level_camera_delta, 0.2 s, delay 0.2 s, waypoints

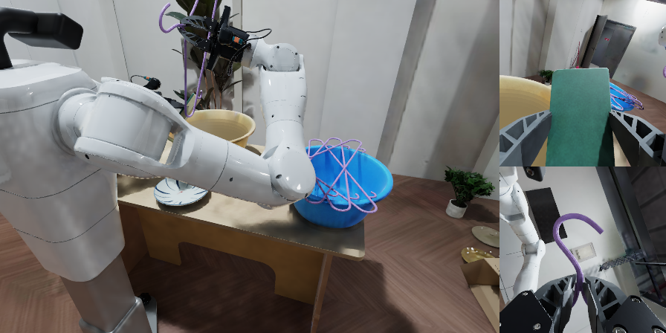R -159 55 749, -94 -32 10, 33 -89 31, 13. L -227 330 961, 98 21 4, 11 -34 -93, 58. Camera 637, 0 51 86, 100 0 0

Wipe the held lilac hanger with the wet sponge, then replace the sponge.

R500500499499501501487 L494485474498507487459
